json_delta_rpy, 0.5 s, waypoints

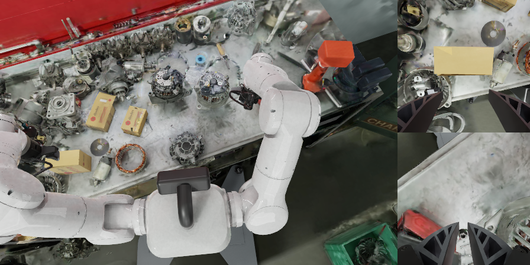R 441 -268 158, 5 1 -100, 31 95 2, 12. L 236 495 233, 0 0 -100, 3 -100 0, 70. Camera -48 -31 1150, 35 -2 -94, -9 -100 -1

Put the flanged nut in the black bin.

{"right": {"position": {"x": 93.0, "y": -91.6, "z": 35.9}, "rotation": {"roll": 2.1, "pitch": -2.5, "yaw": -13.6}, "grip": 0.00}, "left": {"position": {"x": 0.0, "y": -0.1, "z": -0.1}}}
